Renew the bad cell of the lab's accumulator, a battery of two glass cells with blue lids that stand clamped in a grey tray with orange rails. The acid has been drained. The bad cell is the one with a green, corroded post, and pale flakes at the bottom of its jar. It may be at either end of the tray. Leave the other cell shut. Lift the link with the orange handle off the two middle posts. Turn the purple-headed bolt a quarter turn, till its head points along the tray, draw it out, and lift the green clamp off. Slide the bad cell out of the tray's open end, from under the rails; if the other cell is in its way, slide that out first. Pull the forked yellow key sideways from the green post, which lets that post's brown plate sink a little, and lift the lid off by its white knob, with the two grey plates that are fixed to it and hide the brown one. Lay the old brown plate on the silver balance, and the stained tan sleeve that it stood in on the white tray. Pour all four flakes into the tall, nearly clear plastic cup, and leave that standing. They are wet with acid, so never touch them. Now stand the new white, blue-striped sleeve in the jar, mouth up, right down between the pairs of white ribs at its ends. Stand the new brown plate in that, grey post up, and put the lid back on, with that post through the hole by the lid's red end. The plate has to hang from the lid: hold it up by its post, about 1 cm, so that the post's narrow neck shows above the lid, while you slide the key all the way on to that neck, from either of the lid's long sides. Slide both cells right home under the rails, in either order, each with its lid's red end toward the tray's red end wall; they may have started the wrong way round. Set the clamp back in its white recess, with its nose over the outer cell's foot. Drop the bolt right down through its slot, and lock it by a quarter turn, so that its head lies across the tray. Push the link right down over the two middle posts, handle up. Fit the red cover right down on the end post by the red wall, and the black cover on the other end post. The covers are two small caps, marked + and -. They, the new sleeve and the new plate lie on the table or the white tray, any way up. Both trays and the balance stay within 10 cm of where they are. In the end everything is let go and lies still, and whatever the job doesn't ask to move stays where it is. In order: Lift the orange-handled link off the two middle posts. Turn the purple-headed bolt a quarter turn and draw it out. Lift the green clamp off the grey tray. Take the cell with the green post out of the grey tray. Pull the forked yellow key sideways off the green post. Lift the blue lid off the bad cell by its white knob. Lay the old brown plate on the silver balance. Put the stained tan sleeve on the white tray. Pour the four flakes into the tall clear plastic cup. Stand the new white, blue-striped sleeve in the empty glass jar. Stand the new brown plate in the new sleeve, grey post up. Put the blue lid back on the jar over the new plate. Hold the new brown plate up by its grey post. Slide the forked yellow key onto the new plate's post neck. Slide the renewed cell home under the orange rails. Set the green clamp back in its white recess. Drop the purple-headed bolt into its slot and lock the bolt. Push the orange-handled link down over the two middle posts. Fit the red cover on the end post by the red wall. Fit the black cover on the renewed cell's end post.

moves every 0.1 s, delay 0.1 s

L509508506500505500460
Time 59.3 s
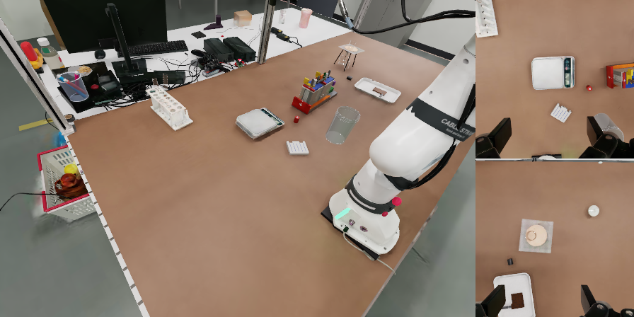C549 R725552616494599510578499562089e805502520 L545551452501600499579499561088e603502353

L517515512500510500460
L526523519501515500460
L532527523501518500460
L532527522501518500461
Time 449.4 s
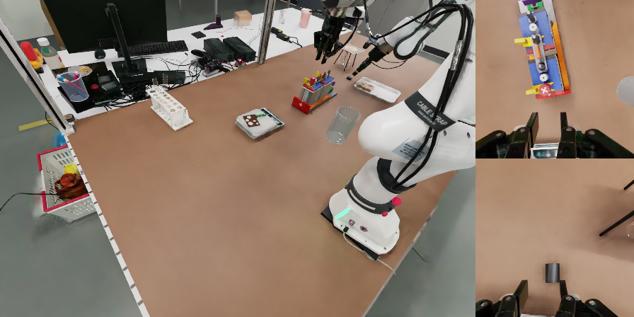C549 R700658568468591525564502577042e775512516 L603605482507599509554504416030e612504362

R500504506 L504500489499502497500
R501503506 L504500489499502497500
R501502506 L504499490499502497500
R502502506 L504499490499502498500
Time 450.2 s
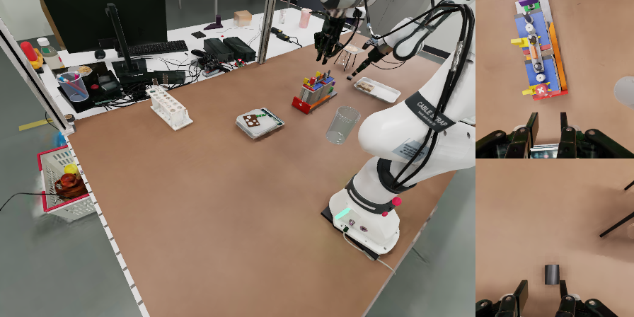C549 R699658568468591525564501577042e774513516 L604605481508599509553503416030e612503361

R502502505 L502499495
R502502503 L502499495
R501501502 L502499495
L502499495
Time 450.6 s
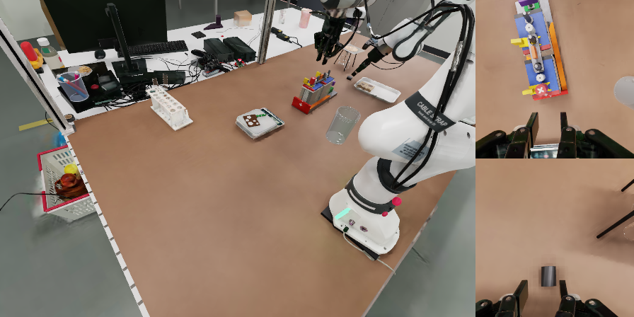C549 R700659569468591526564501577042e774513517 L604605480508599509553503415030e612503361

L502499496
L502499497
L501500499
L501500500
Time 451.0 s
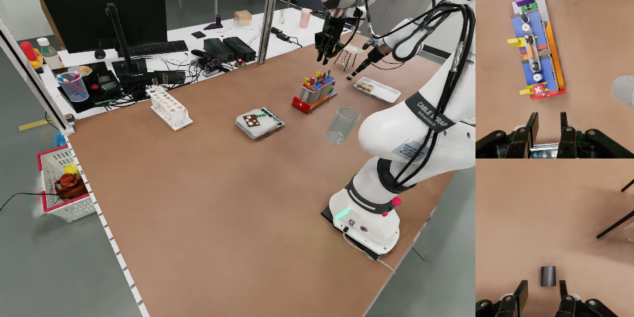C549 R700659570468591527564500577042e774513517 L604604479509599508552502415030e612503360

hold
hold
hold
hold
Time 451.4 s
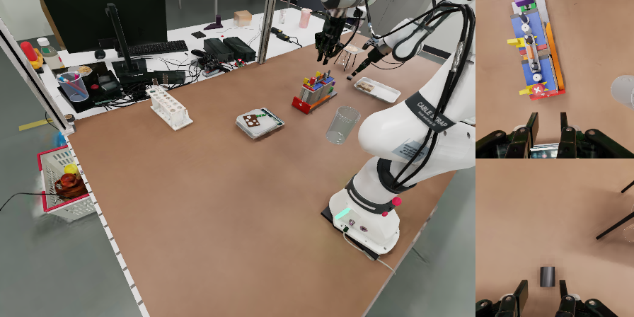C549 R700659570468591527563500577042e774514517 L604604479509599508552502415030e612503360

R497504502
R495509505500499500500
R494514507
R495516507500498500500
R496516507
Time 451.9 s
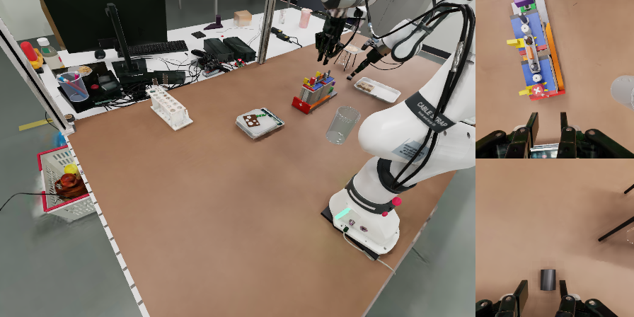C549 R699660570467591526563500578042e773514519 L604604479509599508552502415030e612503360

R497512504
R497510503
R497509501
R497510501
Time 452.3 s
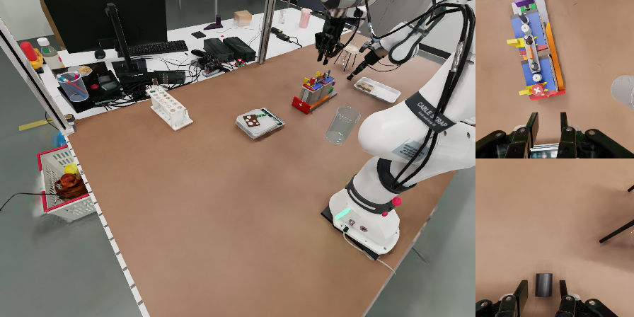C549 R698664572467591526562500579042e770517523 L604604479509599508552502415030e612503360

R498510501
R499510501
R499508501
R499505500
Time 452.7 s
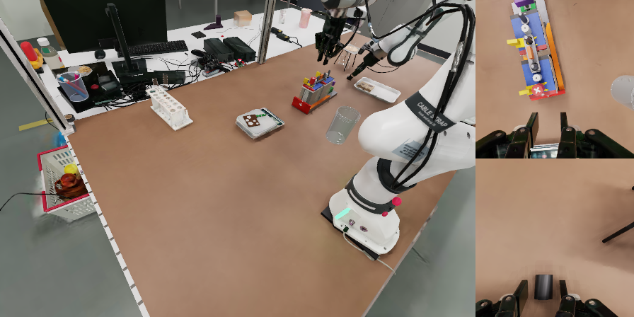C549 R698666572467591526561500579042e769518524 L604604479509599508552502415030e612503360

R499503500
hold
hold
hold
R499501500500501500460
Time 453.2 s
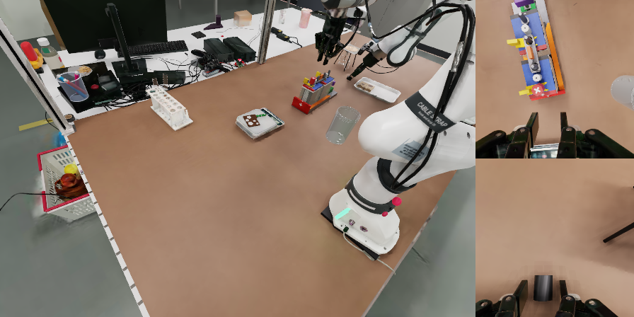C549 R698667572467591526561500579042e768519525 L604604479509599508552502415030e612503360

R499501500500501500460
R500501500500501500461
R500501500500501500471
R500500499500501500478
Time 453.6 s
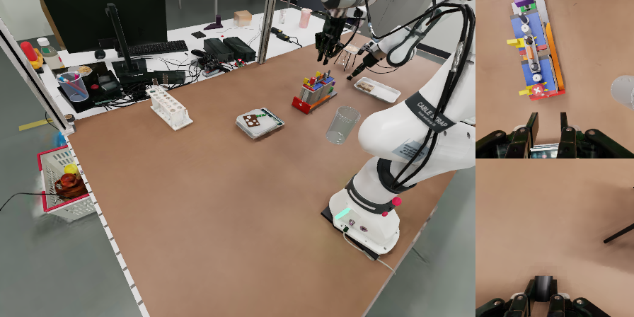C549 R698667572467591526561500579022e768519524 L604604479509599508552502415030e612503360

R500500499500501500478
R500501499500501500478
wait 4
R500492499
R500483499
R497473496497503502490
R494464491493505503490
R490461484487509505490
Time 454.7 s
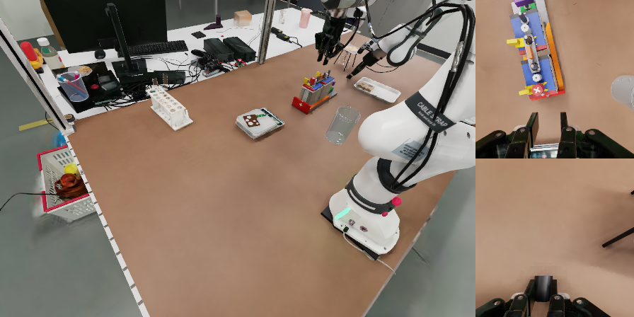C549 R696664573465590527563501578022e770517524 L604604479509599508552502415030e612503360

R487461479483512506490
R485464476480514507490
R484467476478516507490
R483470475477517507490
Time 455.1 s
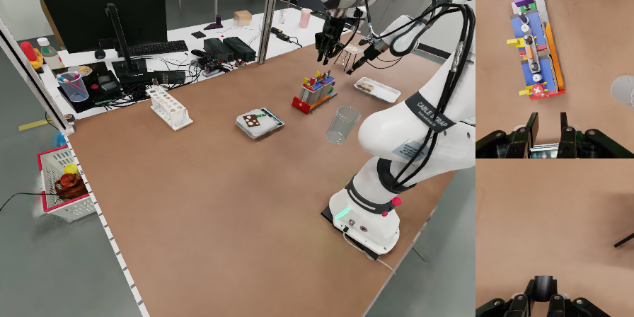C549 R690654567461590517571518568022e778513525 L604604479509599508552502415030e612503360

R481471474476517506490
R480472473476517506490
R479472472475516506490
R478471471475516505490
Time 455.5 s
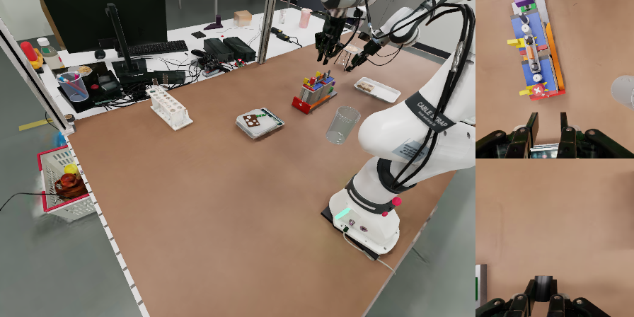C549 R683647561456590504579537549022e783511527 L604604479509599508552502415030e612503360

R478471471475516505490
R477470471474516504490
R477470470474515504490
R477469470474515503490
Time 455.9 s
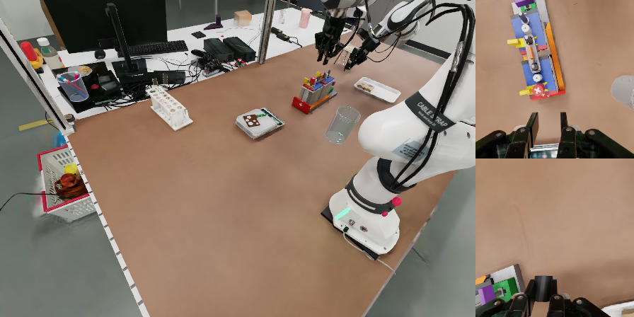C549 R676642556452587493583548528022e785510527 L604604480509599508552502415030e612503360

R477469470474515503490
R477469470473515503490
R477468469473514502490
R476468470473514502490
